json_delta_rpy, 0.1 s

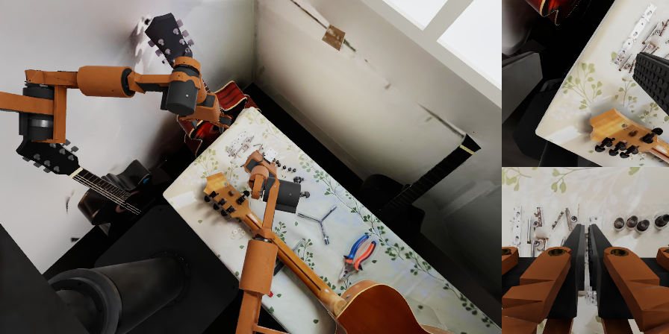R 531 19 44, 38 26 -89, 13 -96 -23, 3. L 464 181 122, 0 0 -100, 56 -83 0, 72. Camera 318 -137 979, 17 17 -97, 70 -71 0

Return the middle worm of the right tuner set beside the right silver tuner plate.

{"right": {"position": {"x": 1.9, "y": 3.0, "z": 0.0}, "rotation": {"roll": 1.1, "pitch": -0.4, "yaw": -1.1}, "grip": 0.00}, "left": {"grip": 1.00}}
